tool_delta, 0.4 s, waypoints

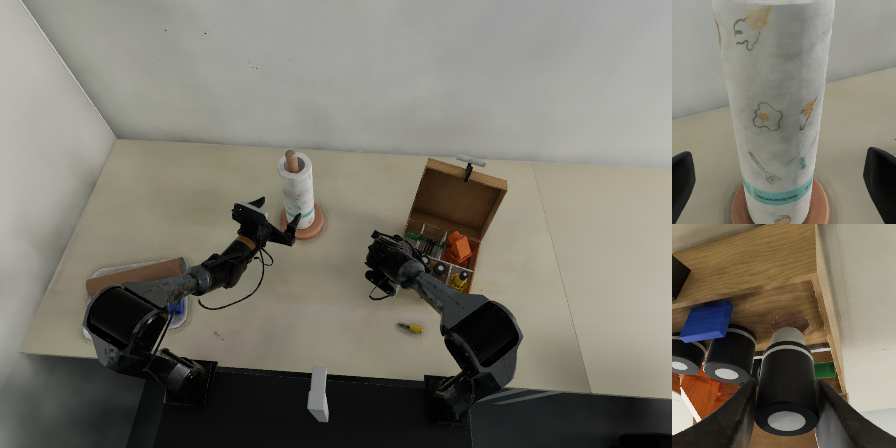R 186 891 408, 39 83 40, -75 4 66, 33. L -137 827 493, 43 29 85, 89 0 -45, 99. Camera 1021, 1 88 48, 100 -1 0

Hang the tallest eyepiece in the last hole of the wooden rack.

R509502501500500499467 L500500500500500500501
